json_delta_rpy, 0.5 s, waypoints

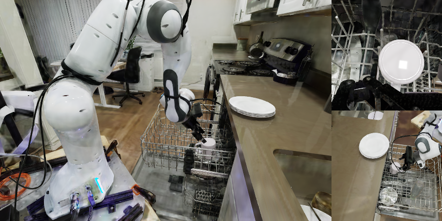R 591 -21 26, 51 -48 -72, -67 -74 2, 88. Camera -31 -491 580, 53 72 -45, 81 -59 0

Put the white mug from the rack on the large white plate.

{"arm": {"position": {"x": 30.0, "y": -23.6, "z": -44.0}, "rotation": {"roll": 0.3, "pitch": -0.1, "yaw": 0.6}}}
